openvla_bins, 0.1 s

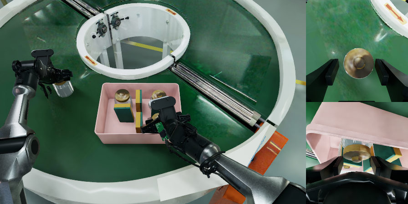R 23 57 760, -23 -14 96, -95 23 -19, 57. L -394 -98 882, -8 0 100, 99 -9 8, 70. Camera 756, 2 -58 -81

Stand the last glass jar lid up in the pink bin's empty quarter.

128 128 129 128 128 128 191 128 128 128 127 128 128 234
